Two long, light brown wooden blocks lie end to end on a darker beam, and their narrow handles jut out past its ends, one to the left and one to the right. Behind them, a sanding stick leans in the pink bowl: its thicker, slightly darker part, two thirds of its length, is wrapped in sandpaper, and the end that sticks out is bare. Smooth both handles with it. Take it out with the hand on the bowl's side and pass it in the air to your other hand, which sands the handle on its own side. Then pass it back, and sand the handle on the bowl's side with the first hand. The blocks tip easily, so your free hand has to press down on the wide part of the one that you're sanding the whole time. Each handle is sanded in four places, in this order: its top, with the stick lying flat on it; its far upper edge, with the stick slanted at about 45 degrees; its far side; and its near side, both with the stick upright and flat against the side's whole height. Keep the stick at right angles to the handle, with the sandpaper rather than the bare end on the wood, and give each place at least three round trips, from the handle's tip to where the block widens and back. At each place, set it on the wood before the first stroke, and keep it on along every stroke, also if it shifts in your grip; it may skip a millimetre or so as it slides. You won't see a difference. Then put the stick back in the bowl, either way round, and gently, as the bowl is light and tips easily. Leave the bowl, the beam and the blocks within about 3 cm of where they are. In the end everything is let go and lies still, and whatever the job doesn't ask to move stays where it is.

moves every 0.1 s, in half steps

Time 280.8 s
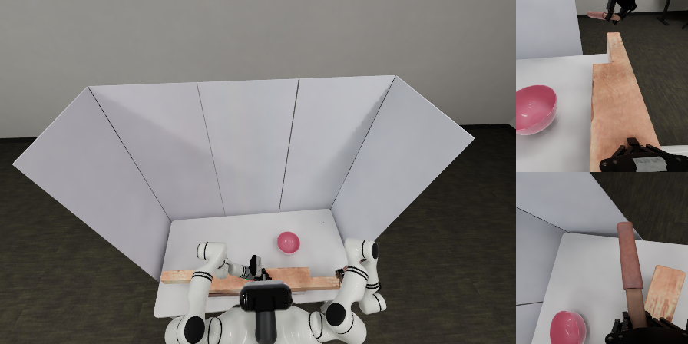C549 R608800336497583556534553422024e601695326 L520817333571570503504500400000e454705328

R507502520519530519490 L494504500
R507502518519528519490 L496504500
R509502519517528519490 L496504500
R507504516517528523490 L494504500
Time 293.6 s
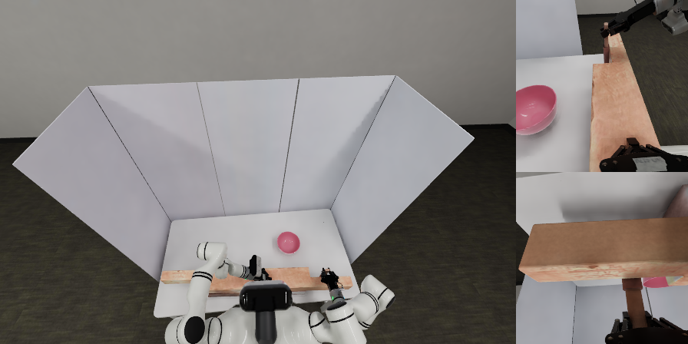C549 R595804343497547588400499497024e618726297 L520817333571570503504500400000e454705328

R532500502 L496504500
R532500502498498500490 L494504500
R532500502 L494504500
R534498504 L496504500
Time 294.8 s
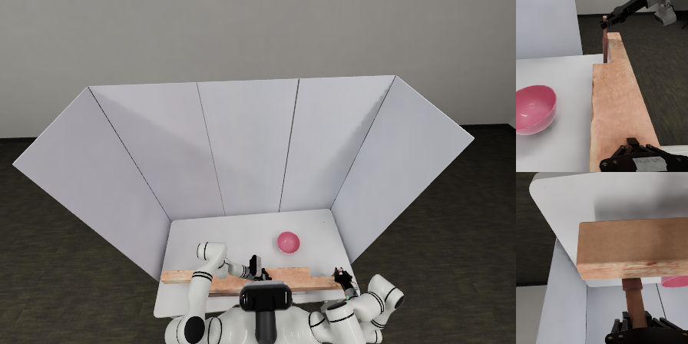C549 R612804343497548588400499497024e622719296 L520817333571570503504500400000e454705328

R532500502 L496504500
R524498503 L494504500
R524498501 L494504500
R528500500 L496504500
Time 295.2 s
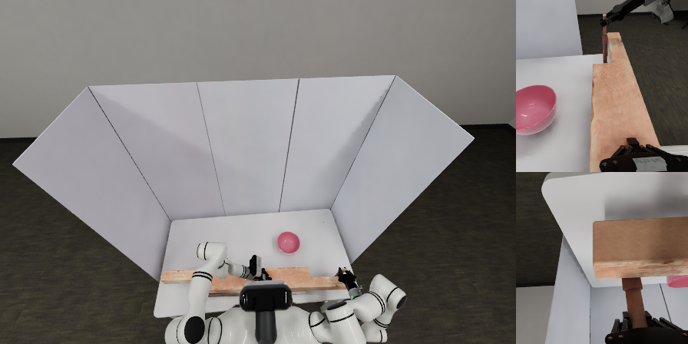C549 R617804343497548588400499497024e623718295 L520817333571570503504500400000e454705328

R532500500 L496504500
R530500502 L494504500
R532500502 L494504500
R532500502 L496504500
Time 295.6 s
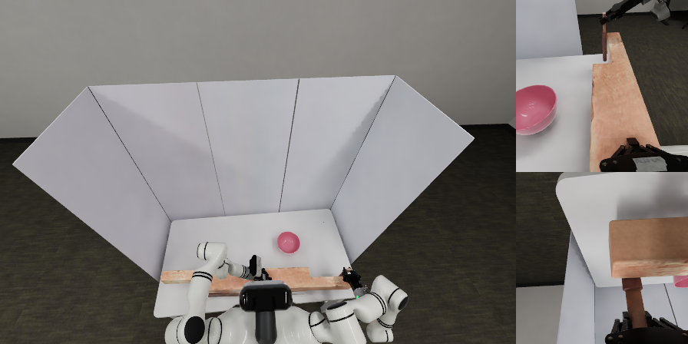C549 R622804344497548588400499497024e624717294 L520817333571570503504500400000e454705328

R532500500498500498490 L496504500
R524500499 L494504500
R502500504 L494504500
R480500505496500500490 L496504500
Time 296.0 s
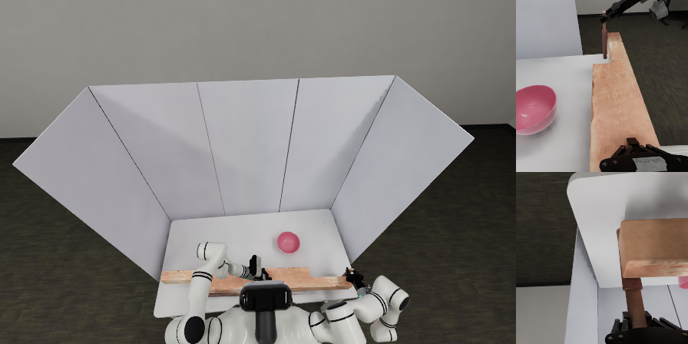C549 R626804344497549587400500497024e624716294 L520817333571570503504500400000e454705328

R482500505 L496504500
R484498505 L494504500
R478500501 L494504500
R470500502 L496504500
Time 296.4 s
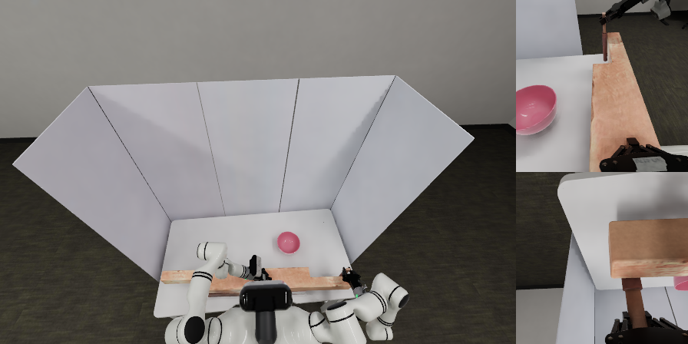C549 R621804344497551586400500497024e624715296 L520817333571570503504500400000e454705328

R468500502 L496504500
R470500502 L494504500
R470500502 L494504500
R470500502 L496504500
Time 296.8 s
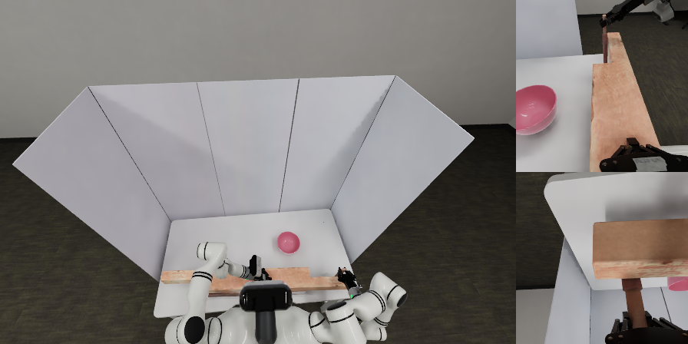C549 R616805343497551586400500497024e623716297 L520817333571570503504500400000e454705328

R476498503500500500490 L496504500
R476498503e500498500 L494504500
R472500502 L494504500
R472502496 L496504500
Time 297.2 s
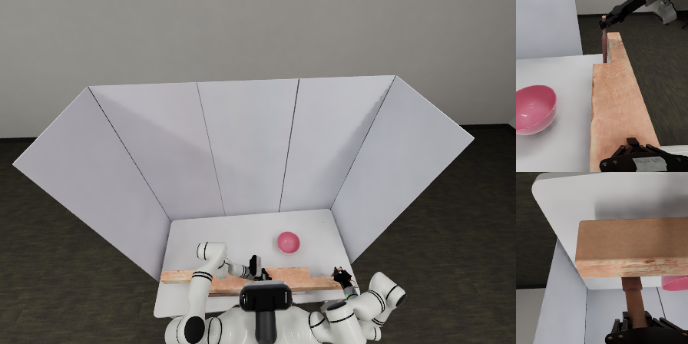C549 R610804344497551586400500497024e622717297 L520817333571570503504500400000e454705328

R470502498498500502490 L496504500
R470500500 L494504500
R470500502 L494504500
R470500502 L496504500
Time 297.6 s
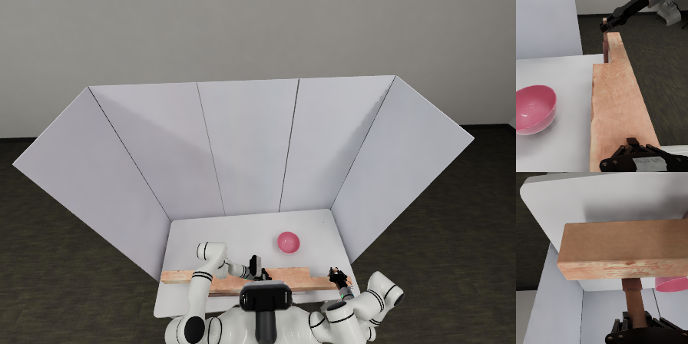C549 R605804343497551586400500497024e622718298 L520817333571570503504500400000e454705328

R474500503 L496504500
R474500501 L494504500
R472500500 L494504500
R468500502 L496504500
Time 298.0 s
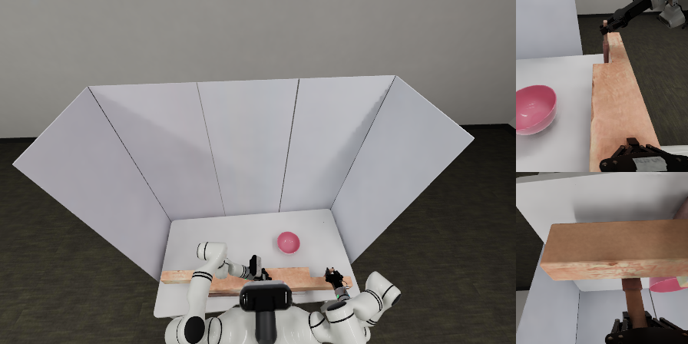C549 R599804343497551586400500497024e620721298 L520817333571570503504500400000e454705328

R468500502 L496504500
R468500500498500500490 L494504500
R468500500 L494504500
R470500500 L496504500
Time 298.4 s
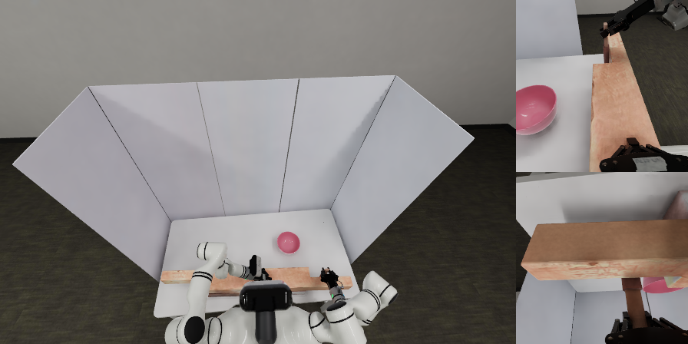C549 R593804343497552585400501497024e619723299 L520817333571570503504500400000e454705328

R476500501 L496504500
R478500501 L494504500
R476500501 L494504500
R478500501 L496504500
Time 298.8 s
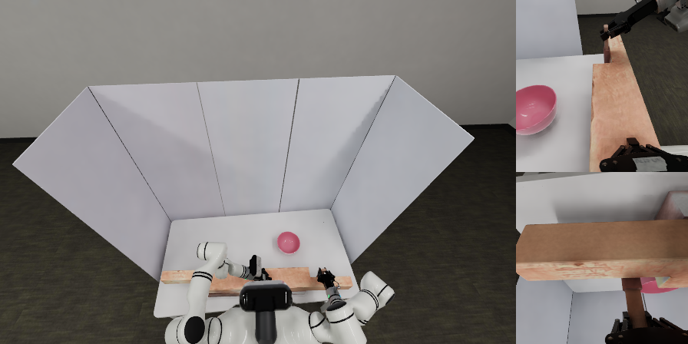C549 R589804343497552585400500497024e617725300 L520817333571570503504500400000e454705328

R480500501 L496504500
R482500501 L494504500
R482500501 L494504500
R484500501 L496504500
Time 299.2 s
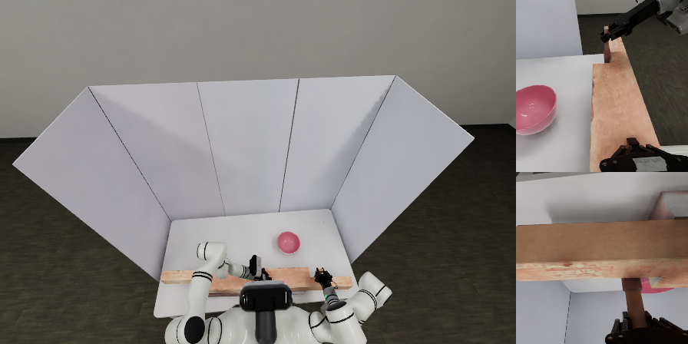C549 R586804342497552585400500497024e616727300 L520817333571570503504500400000e454705328

R486500501 L496504500
R488500501 L494504500
R490500501 L494504500
R490500501 L496504500
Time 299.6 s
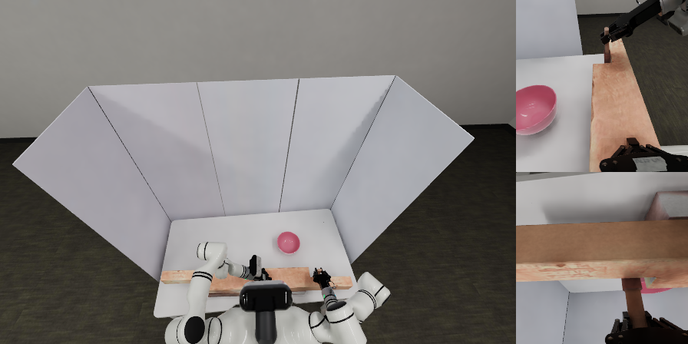C549 R583804342497552585400500497024e615728300 L520817333571570503504500400000e454705328

R490500501 L496504500
R490500501 L494504500
R490500501 L494504500
R492500502 L496504500
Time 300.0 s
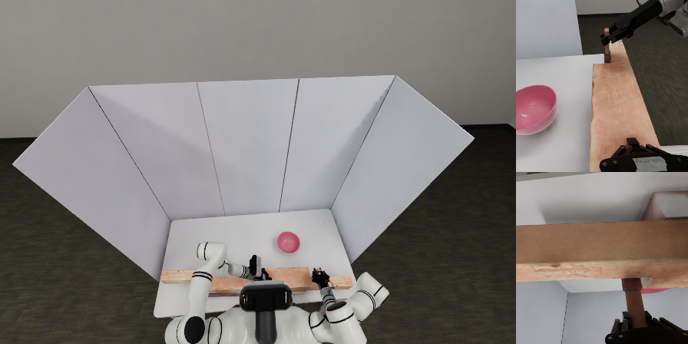C549 R582804342497552585400500497024e615729300 L520817333571570503504500400000e454705328

R492500502 L496504500
R492500502 L494504500
R490500501 L494504500
R490500501 L496504500
